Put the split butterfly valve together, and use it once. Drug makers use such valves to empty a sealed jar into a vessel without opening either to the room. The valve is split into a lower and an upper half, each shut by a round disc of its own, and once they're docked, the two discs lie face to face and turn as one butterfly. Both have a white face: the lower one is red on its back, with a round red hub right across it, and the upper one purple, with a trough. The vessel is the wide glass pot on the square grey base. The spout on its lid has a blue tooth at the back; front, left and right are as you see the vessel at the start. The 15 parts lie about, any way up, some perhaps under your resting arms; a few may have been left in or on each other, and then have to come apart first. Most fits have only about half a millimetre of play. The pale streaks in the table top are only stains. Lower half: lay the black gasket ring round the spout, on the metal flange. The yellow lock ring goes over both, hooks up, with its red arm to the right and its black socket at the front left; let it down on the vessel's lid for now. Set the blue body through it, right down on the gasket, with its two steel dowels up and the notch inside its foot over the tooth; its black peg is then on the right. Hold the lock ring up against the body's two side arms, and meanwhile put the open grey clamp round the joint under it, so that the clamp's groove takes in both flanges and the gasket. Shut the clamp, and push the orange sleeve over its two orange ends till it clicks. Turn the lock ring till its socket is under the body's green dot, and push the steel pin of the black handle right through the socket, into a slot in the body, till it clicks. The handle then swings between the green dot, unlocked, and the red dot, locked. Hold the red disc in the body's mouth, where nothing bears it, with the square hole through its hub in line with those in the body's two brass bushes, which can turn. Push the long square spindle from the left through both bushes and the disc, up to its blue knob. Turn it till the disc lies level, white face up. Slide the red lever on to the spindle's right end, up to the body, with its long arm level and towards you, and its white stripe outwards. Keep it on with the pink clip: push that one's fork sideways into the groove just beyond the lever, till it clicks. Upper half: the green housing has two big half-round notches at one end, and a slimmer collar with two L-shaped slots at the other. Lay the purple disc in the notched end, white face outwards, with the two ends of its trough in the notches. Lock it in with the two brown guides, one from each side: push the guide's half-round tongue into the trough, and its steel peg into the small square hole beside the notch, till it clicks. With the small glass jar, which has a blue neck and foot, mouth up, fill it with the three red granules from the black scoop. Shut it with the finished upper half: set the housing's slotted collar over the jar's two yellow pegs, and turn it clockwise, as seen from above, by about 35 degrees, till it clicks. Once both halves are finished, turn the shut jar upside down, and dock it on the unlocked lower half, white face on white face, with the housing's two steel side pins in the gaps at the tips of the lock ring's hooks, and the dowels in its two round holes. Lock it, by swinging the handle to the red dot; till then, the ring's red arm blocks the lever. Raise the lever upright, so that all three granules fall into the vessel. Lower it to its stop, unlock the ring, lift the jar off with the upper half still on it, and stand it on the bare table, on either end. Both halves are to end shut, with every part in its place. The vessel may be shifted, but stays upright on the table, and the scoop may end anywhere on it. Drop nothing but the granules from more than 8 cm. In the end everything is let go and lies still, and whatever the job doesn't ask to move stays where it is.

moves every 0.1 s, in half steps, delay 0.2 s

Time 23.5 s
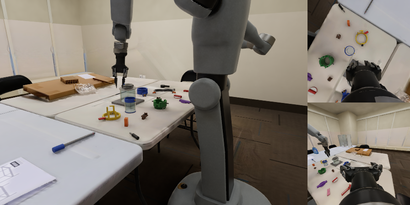C517 R578512654404528502503503600102e670503567 L451561527491599495400491503031e471417470

L497500493500492502500
L500500492500494500500e510490510
L500500490500490500500e512488511
L498500489500490502500
